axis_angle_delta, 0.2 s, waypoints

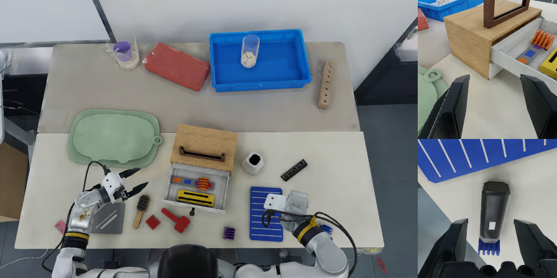R 185 -303 69, -11 -23 -97, 93 -36 -2, 43. L 294 172 123, 53 -81 -25, -84 -55 1, 45. Camera 56 -44 1085, 35 1 -94, 1 -100 -1

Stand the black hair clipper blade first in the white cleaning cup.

right position: -0.6 -1.7 -0.7; rotation: -0.97 0.18 -0.18 3.3; gripper: 4.2
left position: 0.0 0.0 0.0; rotation: -0.67 0.71 -0.21 0.1; gripper: 4.6
